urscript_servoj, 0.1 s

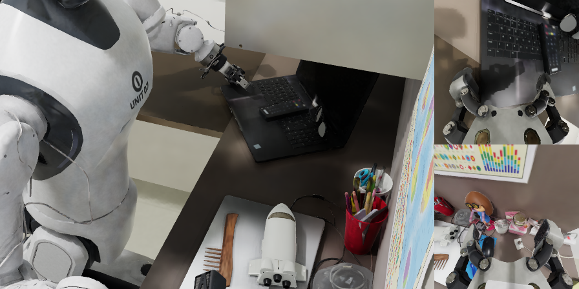R joints -85 -76 122 -127 -50 -27 60, 459 -347 276, 94 25 -25, 25 -97 1, 120. L joints 140 -65 -138 -92 18 -18 -28, 149 653 33, 71 22 -67, 54 -78 32, 120. Camera 536 -710 967, -26 72 -64, 94 34 0
servoj([-1.4919, -1.3352, 2.1218, -2.2246, -0.8652, -0.4637, 1.0527]) # right
rq_move(0) # right
servoj([2.4363, -1.1418, -2.4169, -1.6088, 0.3063, -0.3140, -0.4964]) # left
rq_move(0) # left

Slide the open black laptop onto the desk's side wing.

servoj([2.4540, -1.1888, -2.4025, -1.6823, 0.3185, -0.2637, -0.4942]) # left
